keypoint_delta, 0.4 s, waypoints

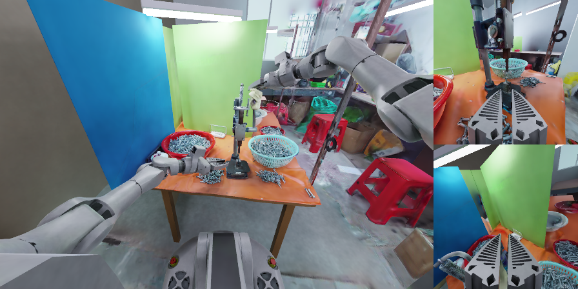R 179 156 841, -53 40 75, 85 26 46, 18. L 39 505 686, 81 30 50, 52 0 -85, 25. Base. Camera 594, 0 50 87, 100 0 0

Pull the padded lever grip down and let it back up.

R500495478496498500504500504 L500500500502500496498500504 B500500500
